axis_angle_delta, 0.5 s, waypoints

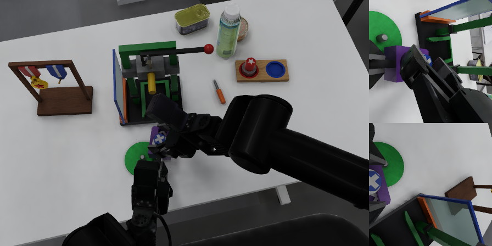R 448 44 92, 34 57 -74, 86 -50 1, 51. L 386 58 51, 79 -22 -57, -27 -96 0, 12. Camera 136 32 900, 39 -6 -92, -16 -99 0

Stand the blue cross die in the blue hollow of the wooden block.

right position: -0.1 0.1 -0.2; rotation: 0.62 0.37 0.69 0.6; gripper: 0.0
left position: 0.0 0.0 0.0; rotation: -0.17 -0.88 -0.45 0.1; gripper: 0.0
